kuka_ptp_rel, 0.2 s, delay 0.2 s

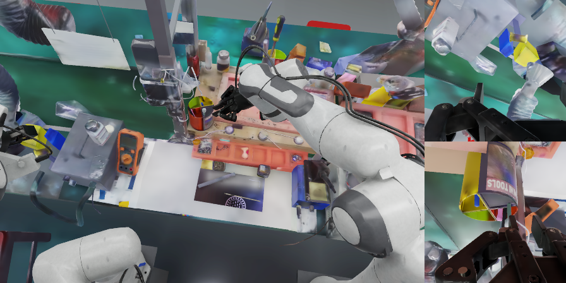R joints 26 20 6 -108 56 136 -105, 536 104 226, -5 68 -73, -100 -9 -2, 23. L joints 25 -64 16 -154 15 118 -3, 243 600 424, 38 26 -89, -57 82 0, 87. Camera -12 38 1136, 42 6 -90, 15 -99 0

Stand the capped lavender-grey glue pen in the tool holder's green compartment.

R: PTP_REL {A1 2.01, A2 -2.40, A3 -0.18, A4 -2.59, A5 -8.53, A6 0.21, A7 6.00}
R: GRIP(23.5)
L: GRIP(87.2)
